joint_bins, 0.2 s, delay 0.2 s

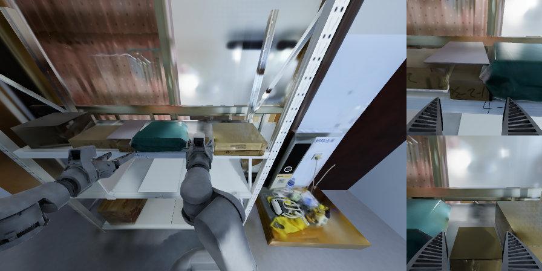R joints -62 10 -53 -140 -9 -58 -45, 519 39 506, 97 0 -24, 0 -100 0, 96. L joints 116 40 -51 -146 -67 22 17, 473 422 461, 94 5 -34, 5 -100 0, 103. Base. Camera 55 26 838, 84 0 -54, 0 -100 1

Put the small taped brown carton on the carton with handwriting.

127 127 126 127 127 128 127 206 128 128 128 128 128 128 128 223 128 128 128
